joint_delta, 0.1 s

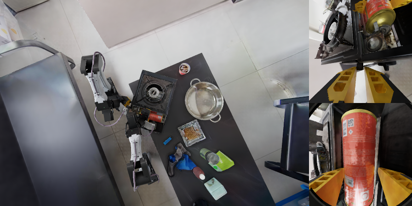R joints 78 99 49 -16 36 116, 167 24 47, 64 20 -74, -49 -64 -59, 74. L joints -107 61 23 -59 -47 -50, 89 170 70, 73 -14 -67, -62 -54 -57, 15. Camera 180 -14 1217, 6 9 -99, 90 -44 1

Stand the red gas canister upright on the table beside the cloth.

R489502499507498499499 L500500500500500500496
